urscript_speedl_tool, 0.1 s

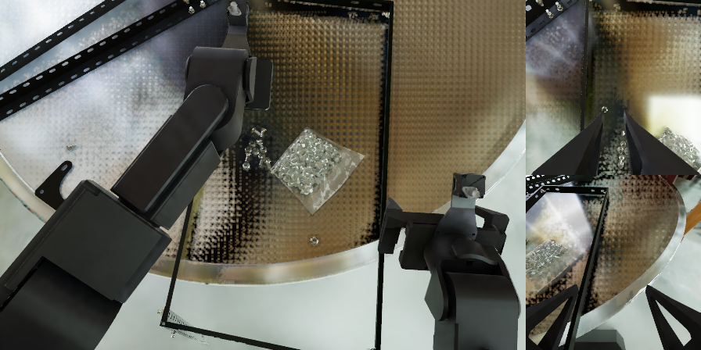R 197 556 174, 4 62 79, 100 2 -7, 99. L -59 552 371, 7 88 46, 99 -1 -12, 28. Camera 607, -5 92 38, 100 5 0

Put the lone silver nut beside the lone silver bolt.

speedl(in_tool([0.000, 0.000, 0.000, 0.00, 0.00, 0.00]), a=5) # right
rq_move(2) # right
speedl(in_tool([-0.012, 0.001, 0.003, 0.00, -0.03, 0.06]), a=5) # left
rq_move(180) # left
